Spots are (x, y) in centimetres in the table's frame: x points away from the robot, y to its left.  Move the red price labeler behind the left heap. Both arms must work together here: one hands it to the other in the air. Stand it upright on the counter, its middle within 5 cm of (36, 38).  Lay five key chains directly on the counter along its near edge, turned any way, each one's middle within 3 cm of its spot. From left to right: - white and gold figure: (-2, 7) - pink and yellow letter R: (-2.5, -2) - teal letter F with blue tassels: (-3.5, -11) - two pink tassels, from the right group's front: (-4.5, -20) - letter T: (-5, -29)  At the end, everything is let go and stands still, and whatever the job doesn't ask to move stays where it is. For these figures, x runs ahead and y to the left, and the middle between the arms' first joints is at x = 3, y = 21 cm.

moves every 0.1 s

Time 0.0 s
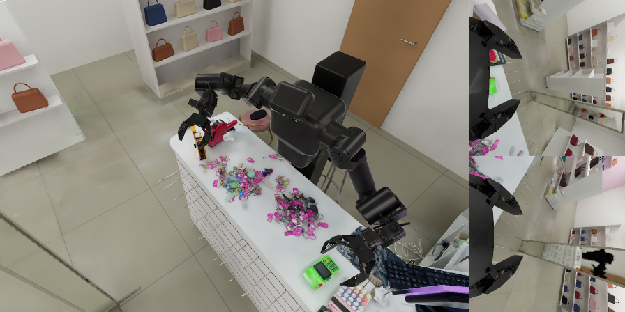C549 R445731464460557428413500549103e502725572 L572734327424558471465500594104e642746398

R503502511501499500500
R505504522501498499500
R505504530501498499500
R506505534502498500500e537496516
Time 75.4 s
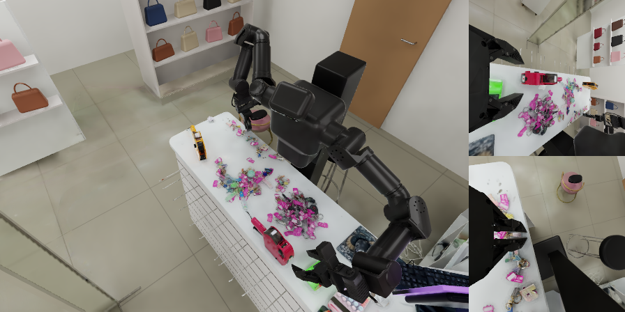C549 R522794564516599507539501408013e527653581 L560764350456571556578500562079e649716375

R500503500500500499516
R500501501500500499516
R500500502500500500513
R501500501500500500506
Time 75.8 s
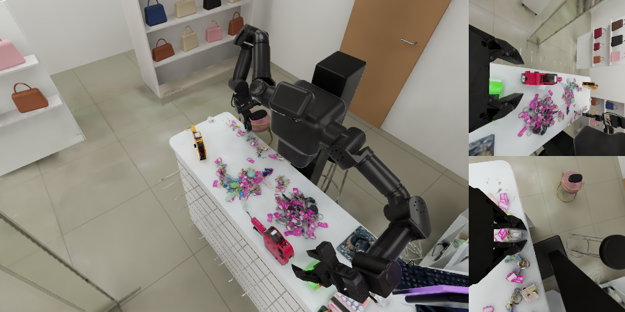C549 R522795563516598507539500408027e526654581 L560764350456571556578500562079e649716375

hold
hold
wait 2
R499490500
R498480500
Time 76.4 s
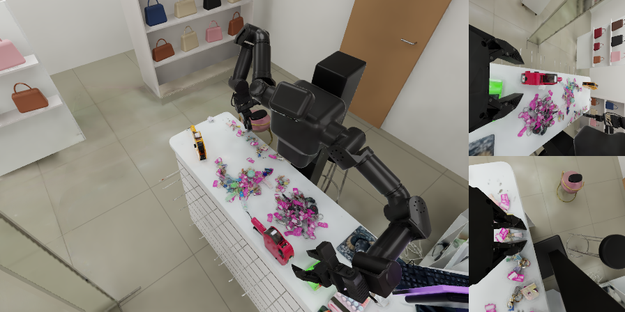C549 R522792563516598507539500408028e528652580 L560764350456571556578500562079e649716375

R498476501
R498475501
R499485501
R499495502
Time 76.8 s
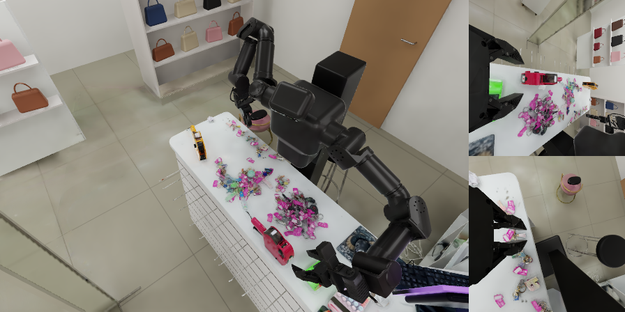C549 R521785563516598507539500408028e531645576 L560764350456571556578500562079e649716375

hold
hold
R506499492500503498534
R510499484500507496534
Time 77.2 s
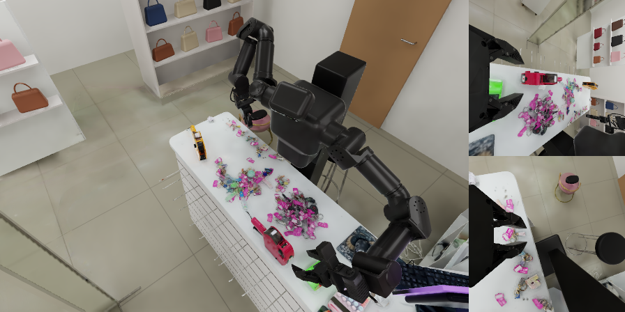C549 R523785561518598507535500406045e530645577 L560764350456571556578500562079e649716375

R514499476500509493524
R517499472500511492509
R511500480500507495500
R512500480500508495500
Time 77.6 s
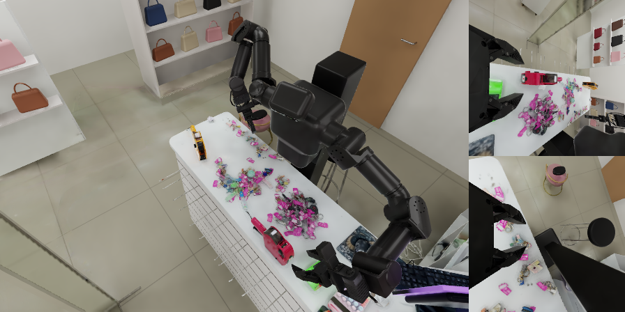C549 R528784551528596504521498402061e524648578 L560764350456571556578500562079e649716375

R517499473500512493500
R513500479499508494500
R513500479499508494500
R517500473500512493500e492514506
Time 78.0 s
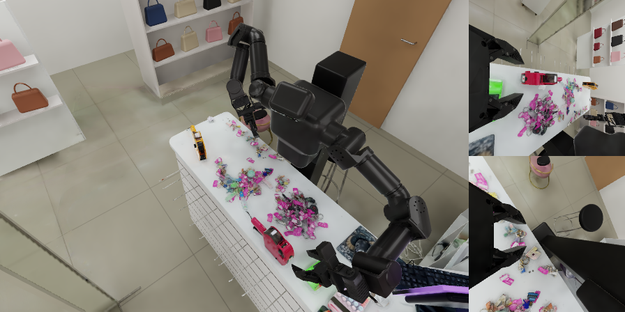C549 R535784542537593498505496400061e519652579 L560764350456571556578500562079e649716375

R514500478500509494500e496512506
R513500476499509494500
R515500471500512493500
R513499478500509495500
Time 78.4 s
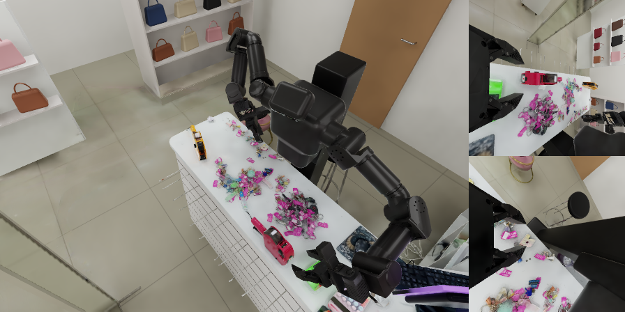C549 R541784532545589492490497401061e516657581 L560764350456571556578500562079e649716375

R514499477499508495500
R517499472499511493500
R514499477499509494500
R511499482500507495500
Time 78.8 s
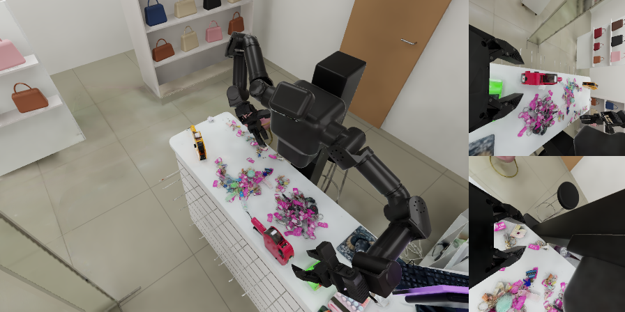C549 R546783522550585485476497403061e513662583 L560764350456571556578500562079e649716375

R511500482500507495500e499514504
R510499482499507496500e501513504
R507500484499506497500
R506500489500504497500
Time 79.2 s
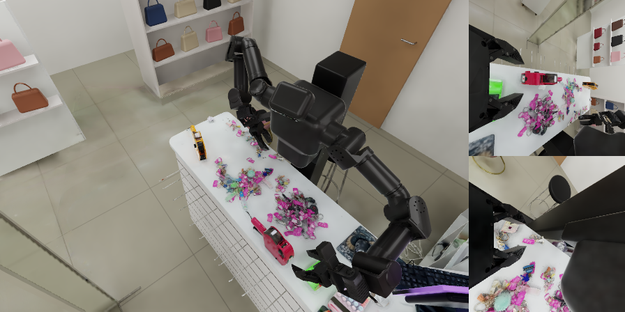C549 R550783516554582481467499406061e512666584 L560764350456571556578500562079e649716375

R505499491500503498500
R504499493500503499500
R504499493499503498500
R503500493
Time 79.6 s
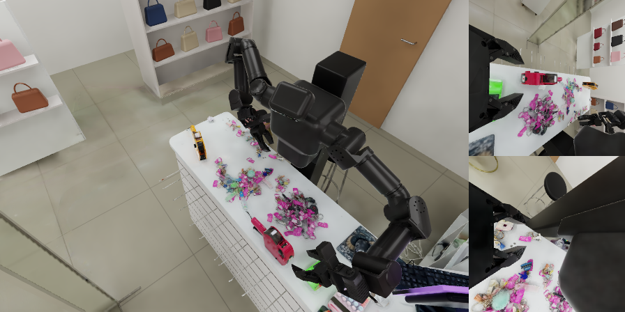C549 R552783513555581478463500407061e511668584 L560764350456571556578500562079e649716375

R502501494500502499500
R503500494500503499500e504506503
R503499495e506505503
R500500497
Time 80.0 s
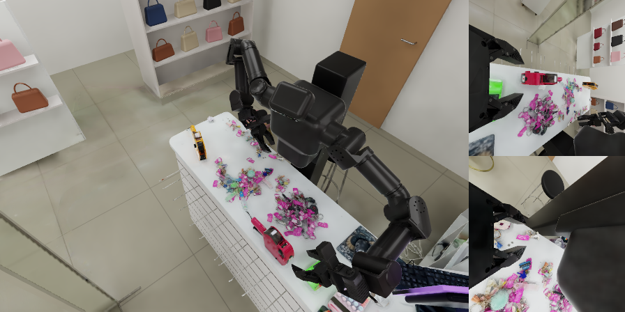C549 R553783512556580477461500408061e512669584 L560764350456571556578500562079e649716375

hold
hold
hold
hold
R506509497500500500488
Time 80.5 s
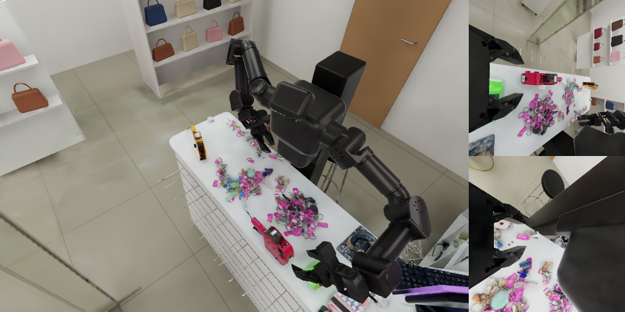C549 R553783511555580476461500408061e512669585 L560764350456571556578500562079e649716375

R512517495500501499488
R515517494500500499491
R514517495
R513514495
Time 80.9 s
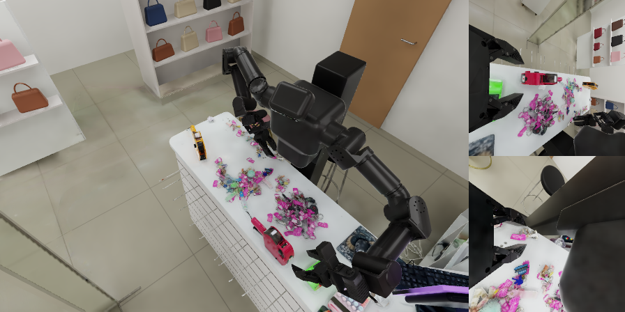C549 R558791509555580476460500408051e502679583 L560764350456571556578500562079e649716375

R511512497
R507508498
R504505498
R502503499500500500460
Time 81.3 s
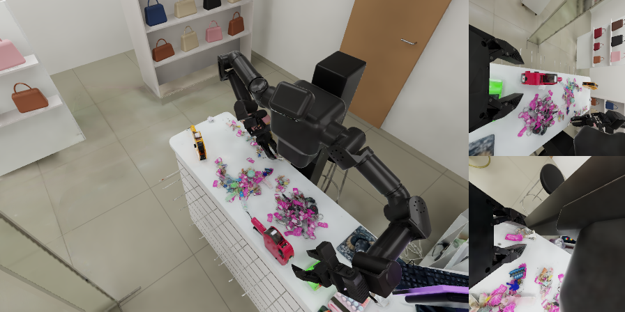C549 R560794508555580477461500408046e497685581 L560764350456571556578500562079e649716375

R501501500500500500460e504501502
R500500500500500500460e505500503
R499500500500501500463
R499500500500500500463
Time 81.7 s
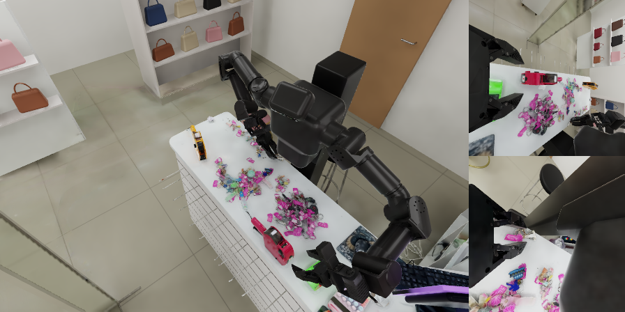C549 R560794508555580476460500408038e498685582 L560764350456571556578500562079e649716375

R500500500500500500463
R499495500
R498489499
R497485498
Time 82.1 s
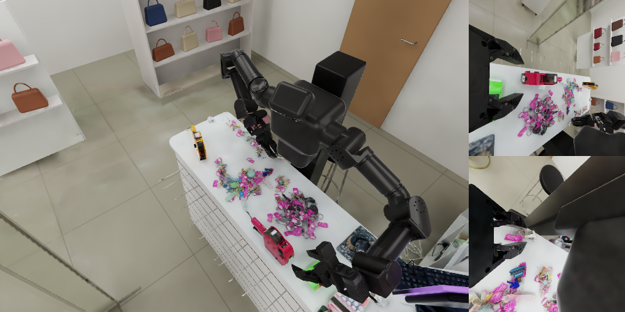C549 R560791508555580477460501408038e500683582 L560764350456571556578500562079e649716375

R497485498
R498492499
R500497499
hold
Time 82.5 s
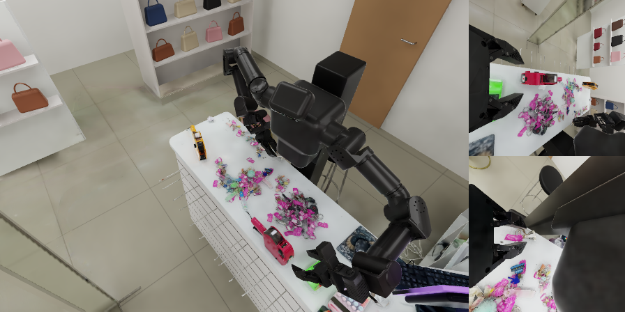C549 R559789507555580476460500408038e503680583 L560764350456571556578500562079e649716375

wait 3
R492500496500499500490
R483501492500497500490
R485511492
R492518495
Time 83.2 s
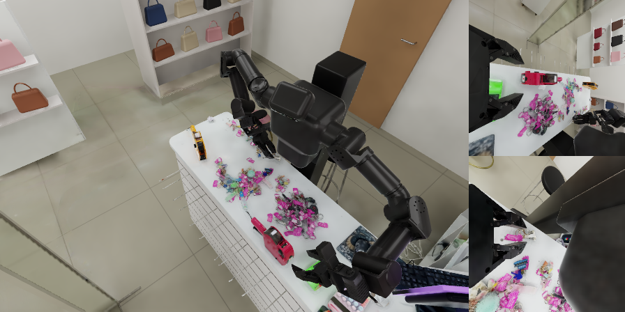C549 R555791505556580478462500407038e500683582 L560764350456571556578500562079e649716375

R498514499
R499508499
R499503499500500500517
R500501500500500500517
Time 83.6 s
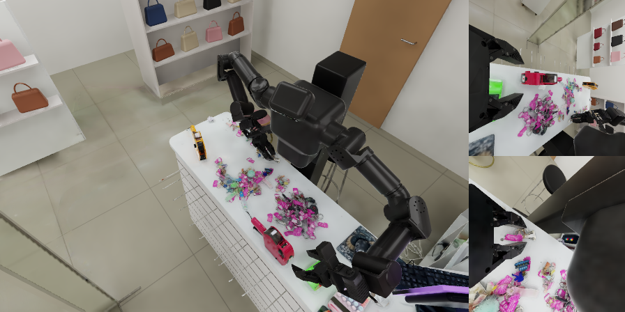C549 R555794505556580478463500407039e496686581 L560764350456571556578500562079e649716375

R500501500500500500514
R500501500500500500506
hold
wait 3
R497491501
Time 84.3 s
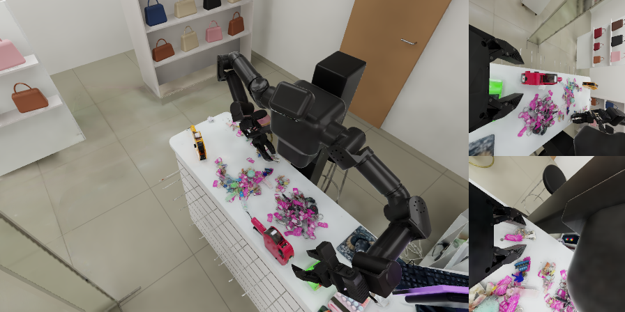C549 R555793505556580478463501407053e498685581 L560764350456571556578500562079e649716375

R494482502
R491471502499501500527
R489465504499501500527
R486462505500501501519
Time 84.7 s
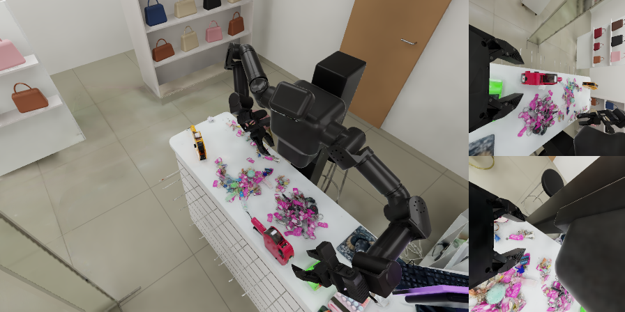C549 R551781507557579477463500407076e511674585 L560764350456571556578500562079e649716375

R485461505501500501507
R488469504
R490477504e532482499
R495488503e520492500
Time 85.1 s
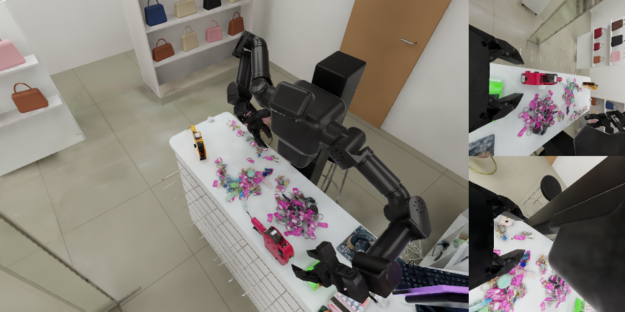C549 R547769508557580478463501407079e525664585 L560764350456571556578500562079e649716375

R496497499
R500499499
hold
hold
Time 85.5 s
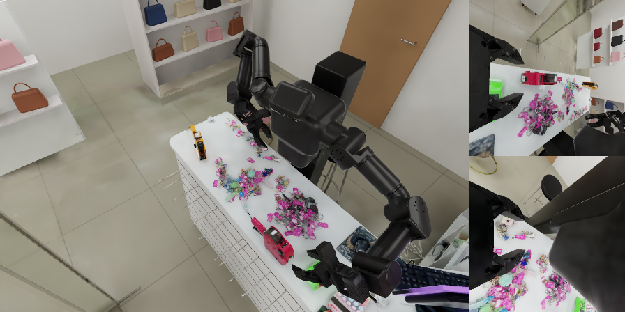C549 R547769508556580478463501407079e526664585 L560764350456571556578500562079e649716375

hold
hold
hold
hold
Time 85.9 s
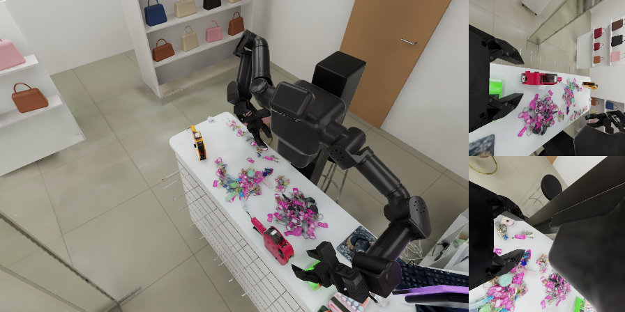C549 R547769508556580478463501407079e526664585 L560764350456571556578500562079e649716375

hold
hold
hold
hold
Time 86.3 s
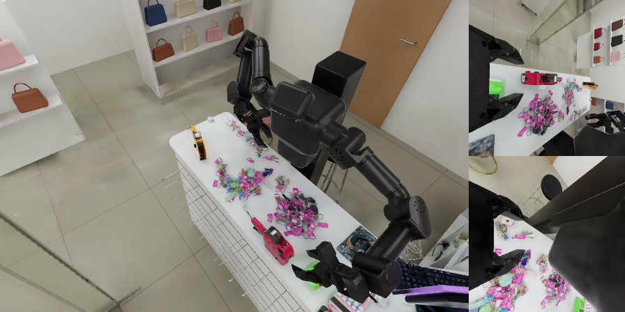C549 R547769508556580478463501407079e526664585 L560764350456571556578500562079e649716375

done
